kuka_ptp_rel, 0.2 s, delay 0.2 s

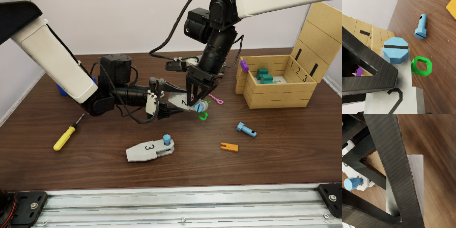R joints 45 119 99 -64 -28 -11, 242 -44 97, -27 39 -88, 78 -45 -44, 32. L joints -45 116 46 53 39 81, 257 -8 86, 7 -97 -23, -37 19 -91, 49. Camera -215 10 454, 75 1 -66, -1 -100 -3

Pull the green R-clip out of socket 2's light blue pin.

R: PTP_REL {A1 1.26, A2 -3.34, A3 -3.76, A4 7.57, A5 3.75, A6 6.49}
R: GRIP(40.0)
L: PTP_REL {A1 2.25, A2 -1.47, A3 -2.79, A4 -3.51, A5 2.34, A6 -4.47}
L: GRIP(5.4)
